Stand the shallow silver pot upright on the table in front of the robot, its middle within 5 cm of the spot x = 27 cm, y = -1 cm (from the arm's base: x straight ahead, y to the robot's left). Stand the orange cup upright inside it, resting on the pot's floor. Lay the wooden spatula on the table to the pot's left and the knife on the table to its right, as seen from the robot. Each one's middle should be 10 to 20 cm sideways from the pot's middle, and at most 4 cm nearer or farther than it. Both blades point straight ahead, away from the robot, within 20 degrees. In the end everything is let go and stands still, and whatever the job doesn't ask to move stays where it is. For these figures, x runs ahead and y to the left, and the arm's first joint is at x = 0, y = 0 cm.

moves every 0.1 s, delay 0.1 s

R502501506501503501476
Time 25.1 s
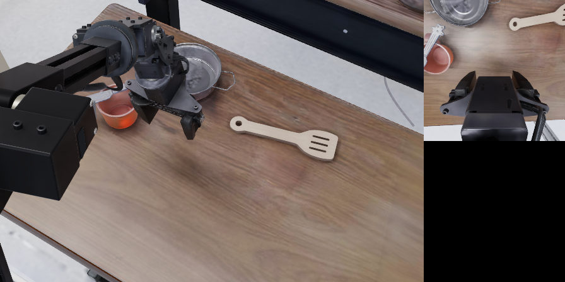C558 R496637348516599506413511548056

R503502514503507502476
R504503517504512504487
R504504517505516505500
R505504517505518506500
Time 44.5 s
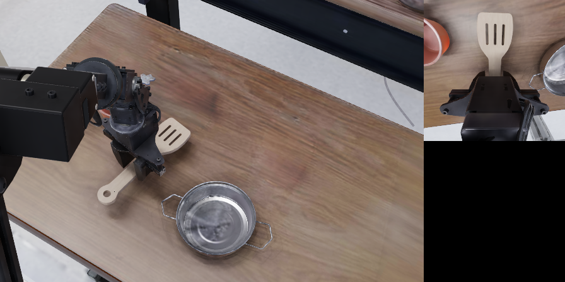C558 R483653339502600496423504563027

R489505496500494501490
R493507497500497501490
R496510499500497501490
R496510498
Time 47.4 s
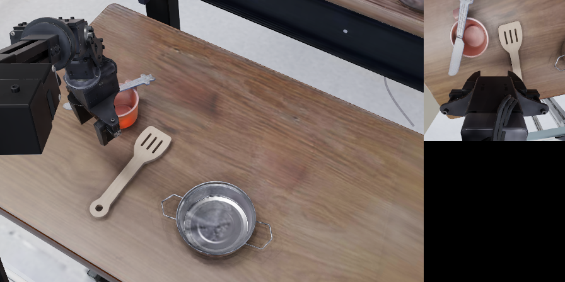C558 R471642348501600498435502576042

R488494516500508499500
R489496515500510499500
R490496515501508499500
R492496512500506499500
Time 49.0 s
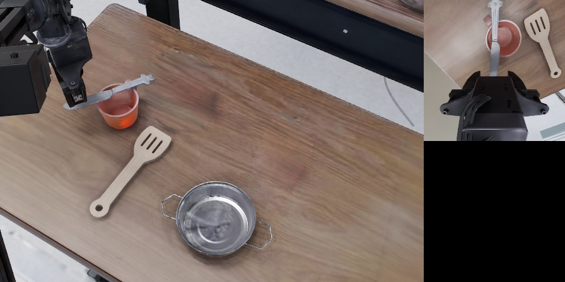C558 R462641359501600498458502591042

hold
hold
hold
hold
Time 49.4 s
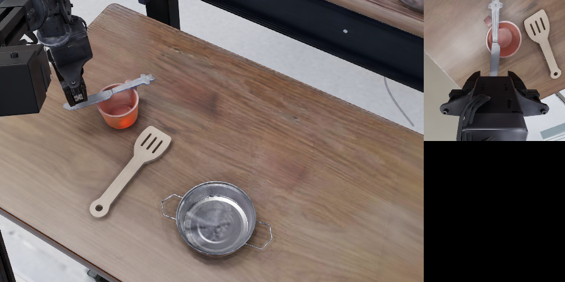C558 R462641359501600498458502591042

R502507499
R503516498500499500500
R503519497
R502518498500499500500
R502515499
R502511499
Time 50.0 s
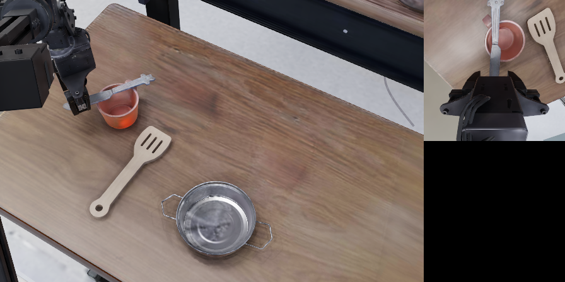C558 R462646359501600499457501590042

R502509499
R502508499
R502505499500500500460
R502502499500500500460
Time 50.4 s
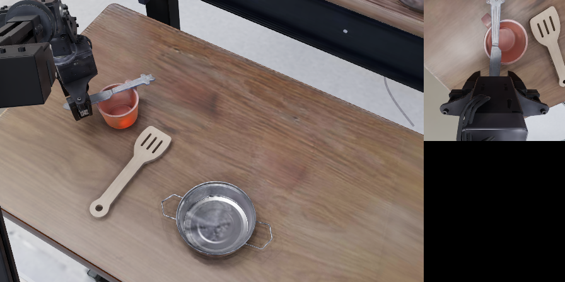C558 R462649359501600499457502590028

R502502499500500500473
R502502500500500500487
R501501499500499500487
R501501499500500500487
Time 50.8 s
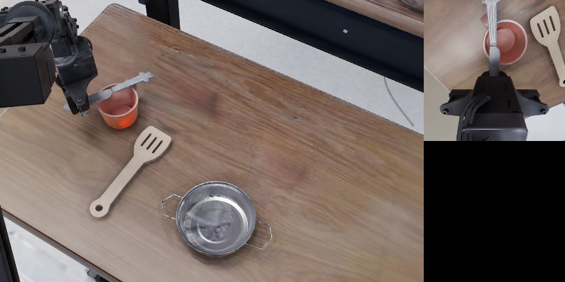C558 R462649359501600499457502590015

R501490500
R501478500
R501471500
R500467501
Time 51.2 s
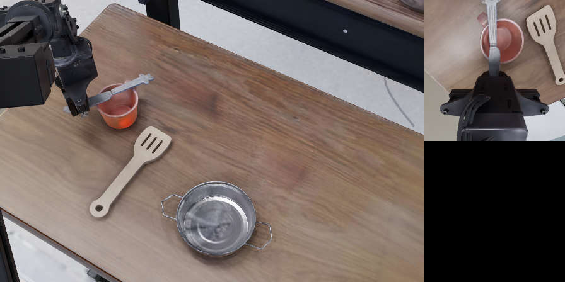C558 R462648358502600496457504590015

R500477502
R500489503
R500496501
R499498501
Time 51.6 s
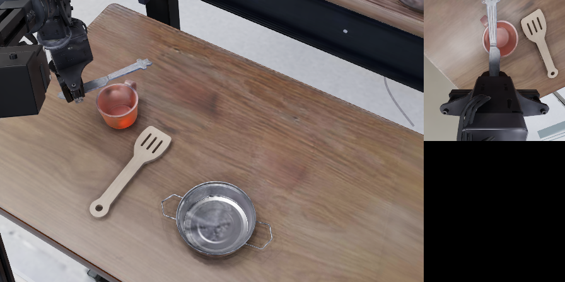C558 R462641358502600497457503590015

hold
hold
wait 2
R500500500500510500490
R500500500500521500490
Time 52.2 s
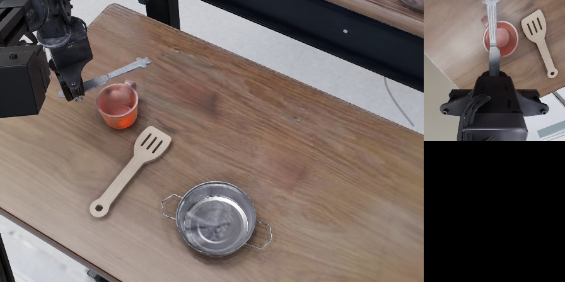C558 R462641358502600497461503592015

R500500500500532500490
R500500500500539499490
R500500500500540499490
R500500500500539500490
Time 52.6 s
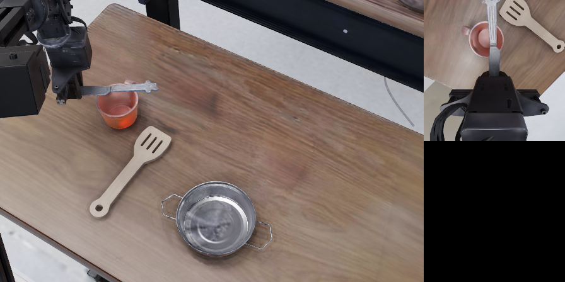C558 R461640356501600497508503600015

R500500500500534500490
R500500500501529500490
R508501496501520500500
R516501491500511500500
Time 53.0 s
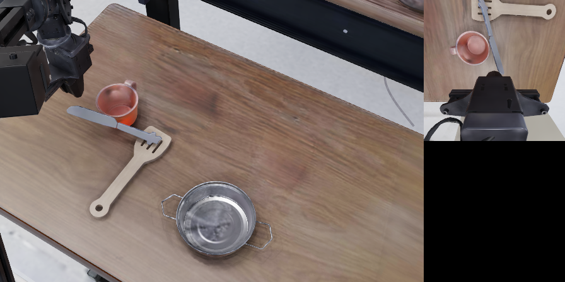C558 R459640354500600497552503585000

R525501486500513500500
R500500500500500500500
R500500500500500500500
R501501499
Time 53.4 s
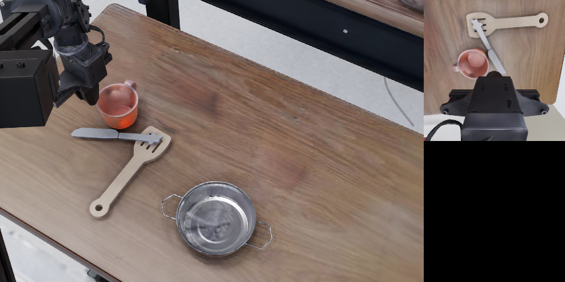C558 R464639353500600498560501580000

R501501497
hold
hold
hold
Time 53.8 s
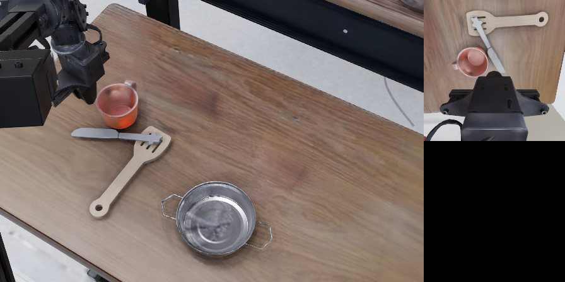C558 R464640351500600496560503580000

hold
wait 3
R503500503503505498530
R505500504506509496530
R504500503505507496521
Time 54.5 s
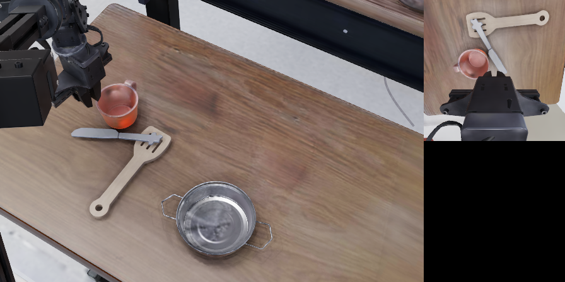C558 R465641352503600500566498575026

R502502502505506497500
R501504503507508497500
R500504501506506497500
R498501499503502498500
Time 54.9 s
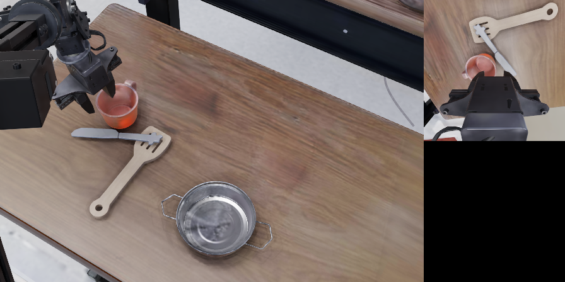C558 R466643352508599506573490567030

R497498500
R497498501
R498498501
R498499500
R498499500
R498499501
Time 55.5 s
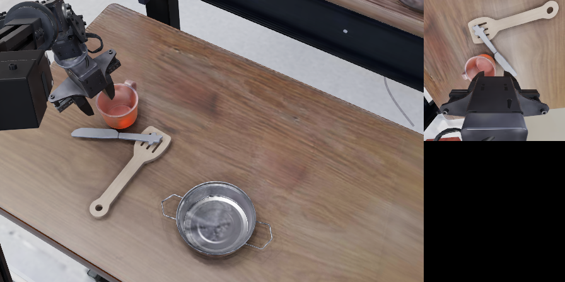C558 R466643352510599507574488566030

hold
hold
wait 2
R504508502
R506517504499500501500
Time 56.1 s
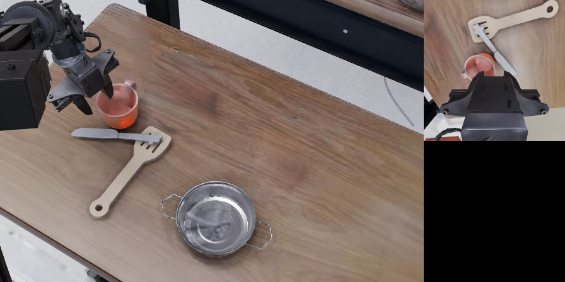C558 R465643353509599508574487567030

R506520503
R506522501
R505519500
R505514500
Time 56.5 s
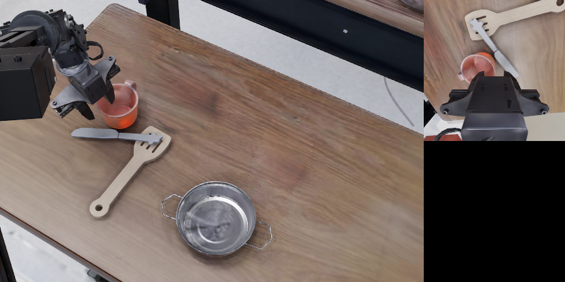C558 R465649354509599509573487567030

R505510500
R505508500
R505505500499501500471
R505503499498501500471
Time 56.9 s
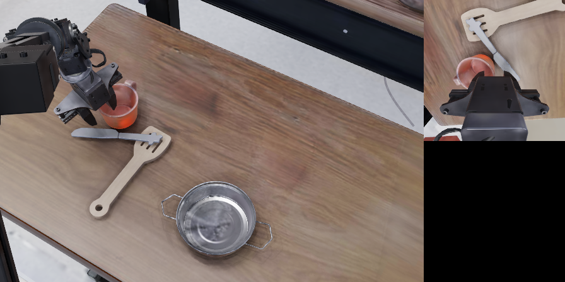C558 R465652354508599508573488567017

R505502499499501500484
R504503499499501500494
R504503499499501500494
R504503499499501500494
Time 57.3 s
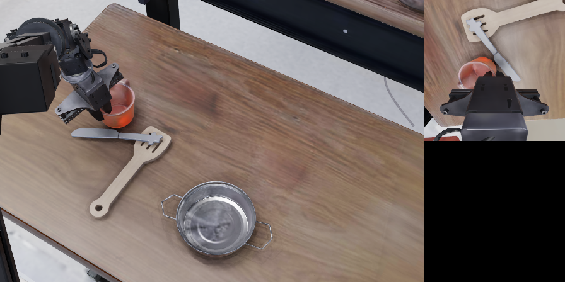C558 R465652354508599509573488567007

R504491499
R503481499
R502472502
R500470502
R500477504
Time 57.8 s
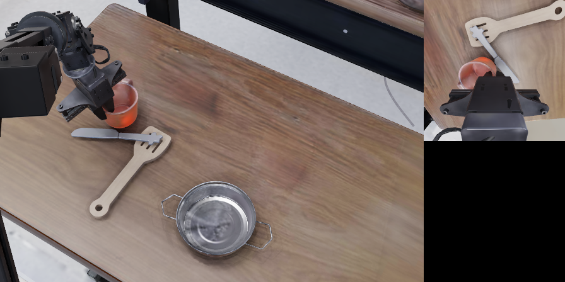C558 R467648353510599505573489567007

R499490502
R499497500
R499497501
R499497501
R499497500
hold
R499498501
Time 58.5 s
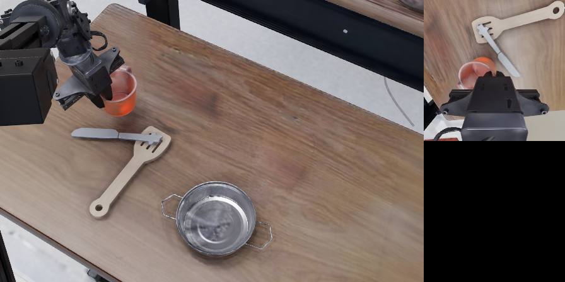C558 R467644354510599507573488567008

hold
hold
R506499493
R512498485
R519497477
